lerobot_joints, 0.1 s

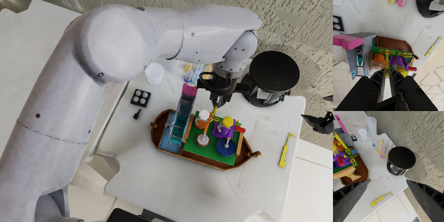R joints 7 -16 -21 -89 52 21 40, 498 -302 290, 45 42 -79, 81 -56 16, 82. L joints -17 -93 46 -59 138 37 68, 418 -36 253, -26 -5 -96, 20 -98 0, 6. Camera 100 12 897, 37 13 -92, 34 -94 0
{"right_j1.pos": 7.0, "right_j2.pos": -15.8, "right_j3.pos": -21.2, "right_j4.pos": -88.6, "right_j5.pos": 52.1, "right_j6.pos": 21.5, "right_j7.pos": 39.9, "right_grip.pos": 99, "left_j1.pos": -16.7, "left_j2.pos": -92.7, "left_j3.pos": 45.8, "left_j4.pos": -59.2, "left_j5.pos": 137.9, "left_j6.pos": 37.3, "left_j7.pos": 68.0, "left_grip.pos": 7}

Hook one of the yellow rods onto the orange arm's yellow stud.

{"right_j1.pos": 7.0, "right_j2.pos": -15.8, "right_j3.pos": -21.2, "right_j4.pos": -88.6, "right_j5.pos": 52.1, "right_j6.pos": 21.5, "right_j7.pos": 39.9, "right_grip.pos": 100, "left_j1.pos": -16.6, "left_j2.pos": -94.5, "left_j3.pos": 46.9, "left_j4.pos": -57.6, "left_j5.pos": 138.5, "left_j6.pos": 41.9, "left_j7.pos": 67.8, "left_grip.pos": 0}
